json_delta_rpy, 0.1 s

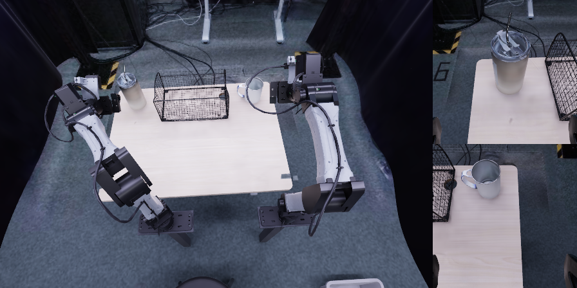R 347 -227 327, 70 0 -72, 1 -100 0, 97. L 407 426 273, 86 -1 -52, -1 -100 1, 97. Camera -196 25 949, 49 0 -87, -5 -100 -2

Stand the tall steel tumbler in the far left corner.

{"right": {"grip": 1.00}, "left": {"position": {"x": -18.6, "y": -4.8, "z": 8.9}, "rotation": {"roll": -1.2, "pitch": 2.7, "yaw": 5.1}, "grip": 1.00}}
